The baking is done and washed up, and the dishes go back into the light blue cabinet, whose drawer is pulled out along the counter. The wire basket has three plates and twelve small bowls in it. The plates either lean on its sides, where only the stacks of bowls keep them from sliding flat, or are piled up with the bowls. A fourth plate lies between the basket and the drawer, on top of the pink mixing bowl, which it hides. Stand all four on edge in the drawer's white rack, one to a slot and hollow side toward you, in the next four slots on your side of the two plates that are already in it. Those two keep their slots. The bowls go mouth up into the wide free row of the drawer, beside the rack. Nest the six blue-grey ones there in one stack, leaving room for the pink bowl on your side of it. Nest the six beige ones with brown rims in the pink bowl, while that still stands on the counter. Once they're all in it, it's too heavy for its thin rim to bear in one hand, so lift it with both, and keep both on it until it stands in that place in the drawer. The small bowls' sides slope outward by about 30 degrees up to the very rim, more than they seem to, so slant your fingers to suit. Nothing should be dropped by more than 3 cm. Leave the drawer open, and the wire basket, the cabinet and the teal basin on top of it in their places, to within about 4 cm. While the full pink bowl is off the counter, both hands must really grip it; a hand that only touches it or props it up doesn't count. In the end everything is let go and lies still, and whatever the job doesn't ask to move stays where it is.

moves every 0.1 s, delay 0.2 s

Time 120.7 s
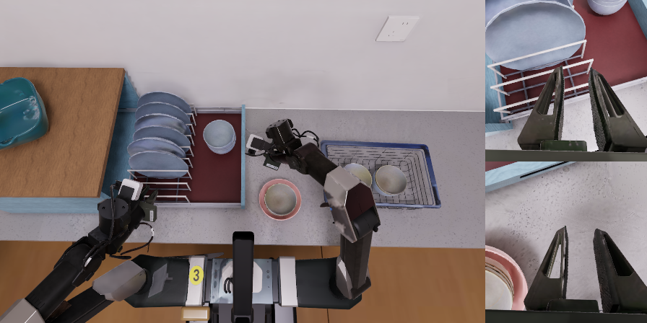C568 R525715350471584546539467586020 L440689310525555580595500470019

R554497489489523510500
R555499489489523510500
R555501488489523510500
R555502488489524510500
R555503488489524510500
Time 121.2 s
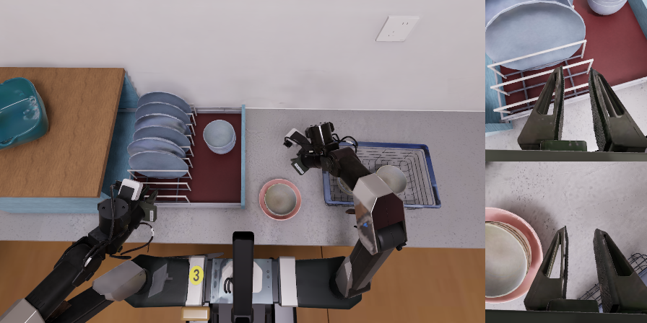C568 R549715344470587539573494568020 L440689310525555580595500470019

R555505488489523510500
R555506488488524510500
R555508488488524509500
R555509489488524509500
R554511488487524510500
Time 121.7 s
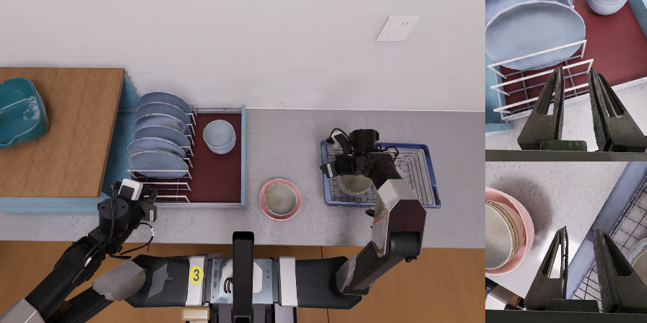C568 R573717337467588533591521535020 L440689310525555580595500470019

R554514488486524511500
R555515488486525511500
R555516488486525510500
R555517488487524510500
R552520489487523511500
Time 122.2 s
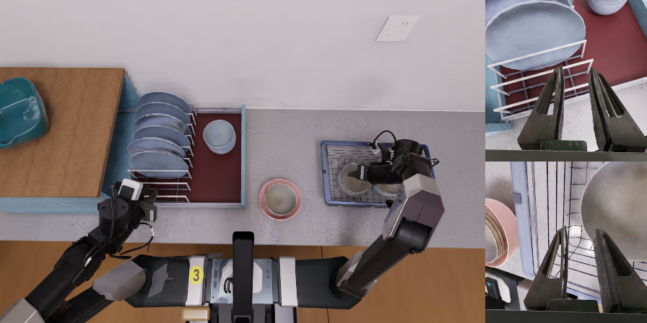C568 R597722330462588528591541493020 L440689310525555580595500470019

R550524489487523511500
R529524495491515507500
R509523500496507503500
R498513502
R497505500
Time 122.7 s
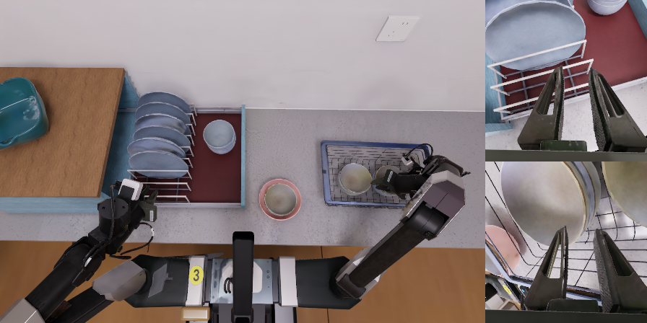C568 R617731326458587526576549458020 L440689310525555580595500470019

hold
hold
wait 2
R497504503500500502500
R495509505501500504500
R495510504500500503492
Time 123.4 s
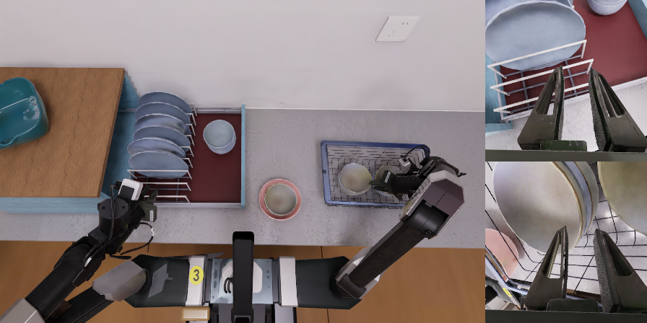C568 R616733326457587526575550457020 L440689310525555580595500470019

R497508501499500502492
R499503500499500500483
R500501500499500500487
hold
R500500499
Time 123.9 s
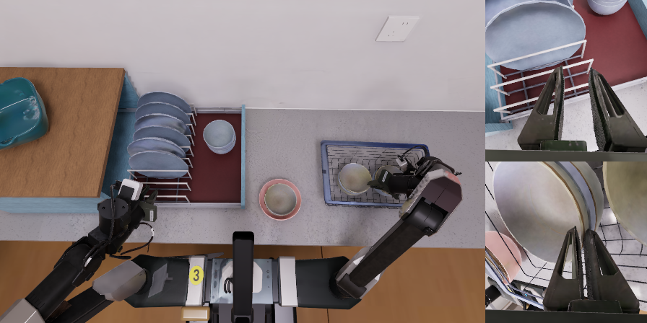C568 R615735328455585527574552457003 L440689310525555580595500470019

R500489499
R500477499
R500460501
R501448501
R502452503504500498499
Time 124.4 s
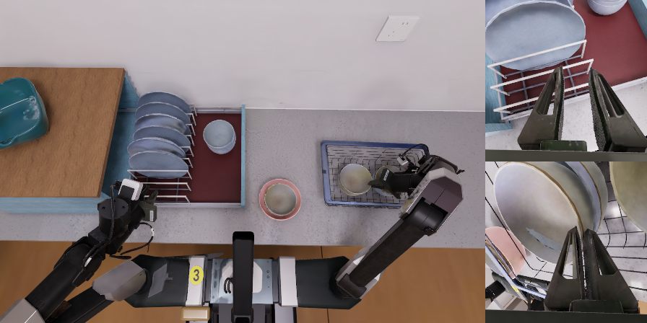C568 R614731327453585524573552456002 L440689310525555580595500470019

R503462503504501498499
R502479501
R502490501
R501495500
R501496500
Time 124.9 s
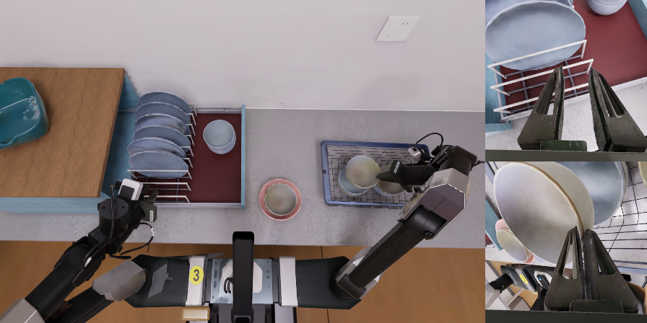C568 R614716328454585525573552457002 L440689310525555580595500470019

R501496500
R501496500
R501496500
R500497500
hold
hold
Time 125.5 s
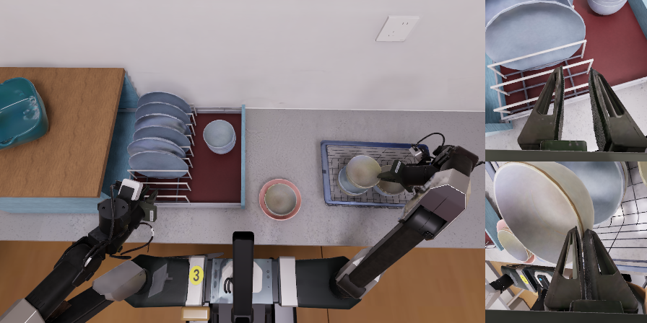C568 R614715328454585526573553457002 L440689310525555580595500470019

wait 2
R488493499499495500499
R475486497499490500499
R455479495501482498499
R442475494503477496499
R432478492503473497499
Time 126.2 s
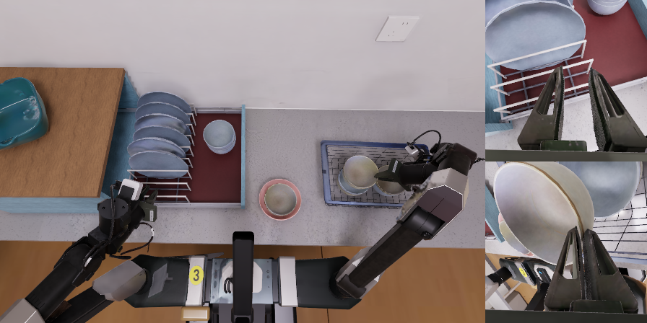C568 R609711327452585522577552463002 L440689310525555580595500470019

R430484492503472497499
R430496491500472499499
R430505490496473500499
R432517489493474500499
R434526490491474500499
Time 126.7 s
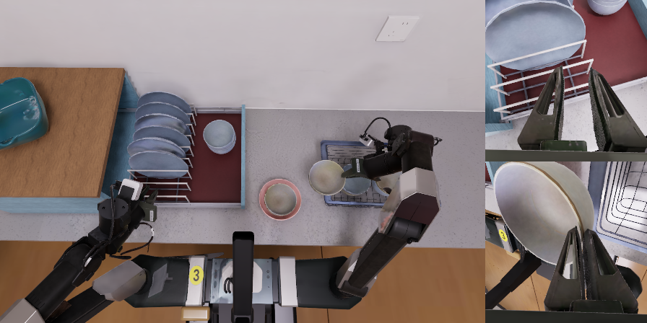C568 R578705324450587503587550499002 L440689310525555580595500470019

R439535491493475500499
R443542492495477499499
R463547493496485499499
R480550495497492499499
R494543496497497499499
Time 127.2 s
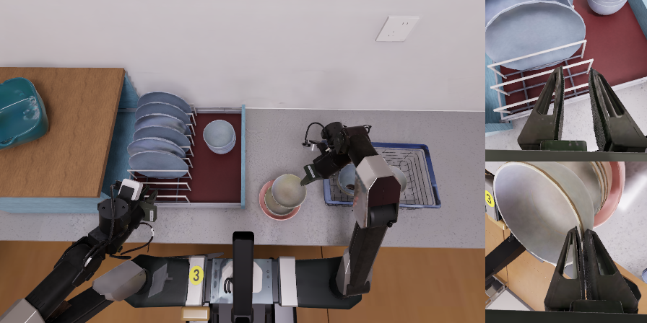C568 R549718321453586479581551528002 L440689310525555580595500470019

R498535497
R499520497
R499509498
R499503499499499499514
R499502499500500499511
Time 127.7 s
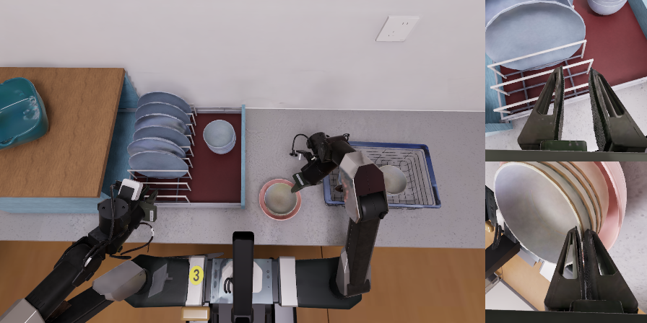C568 R546733320455585474580552530002 L440689310525555580595500470019

R499503499500500499507
R500502499
hold
hold
hold
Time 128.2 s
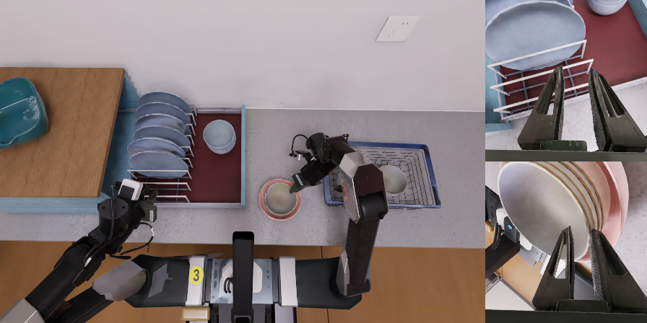C568 R546733320455585474580551530013 L440689310525555580595500470019

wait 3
R504490502
R507479504
R520467507501504501507
R532460510502509500508
R551469510503518500500
R563481508504524500500
R571492505503528499500
